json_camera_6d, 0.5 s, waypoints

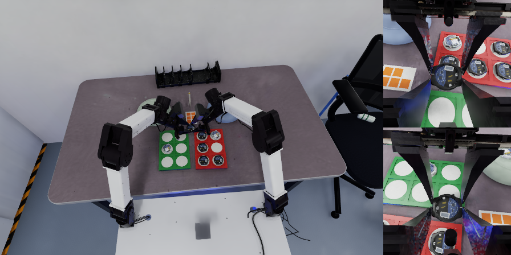R 8 -2 997, -68 50 53, -16 -82 56, 46. L -21 3 996, 72 29 64, 18 81 -57, 45. Camera 919, -1 -55 -83
{"right": {"position": [0.008, -0.002, 0.997], "rotation": [-0.712, -0.298, -0.636, -0.156, -0.816, 0.556], "gripper": 0.046}, "left": {"position": [-0.021, 0.003, 0.996], "rotation": [0.674, -0.518, -0.526, 0.178, 0.805, -0.565], "gripper": 0.045}}

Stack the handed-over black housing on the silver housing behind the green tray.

{"right": {"position": [0.019, 0.000, 0.995], "rotation": [-0.710, -0.299, -0.637, -0.156, -0.816, 0.557], "gripper": 0.061}, "left": {"position": [-0.033, 0.004, 0.998], "rotation": [0.667, -0.551, -0.502, 0.235, 0.794, -0.560], "gripper": 0.033}}
